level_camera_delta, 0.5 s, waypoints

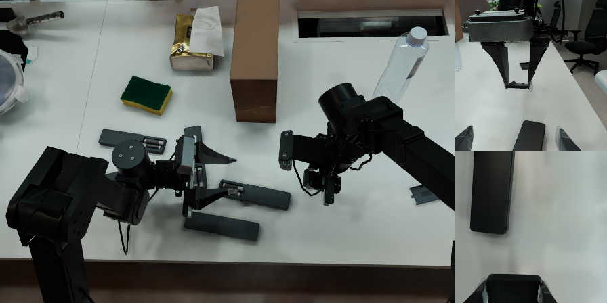R 120 795 318, -32 95 -2, 16 7 98, 37. L -41 761 312, 100 1 -3, -3 -3 -100, 56. Camera 864, -5 90 43, 100 6 0

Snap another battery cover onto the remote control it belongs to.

R412450493516493628489 L500499499501500500501
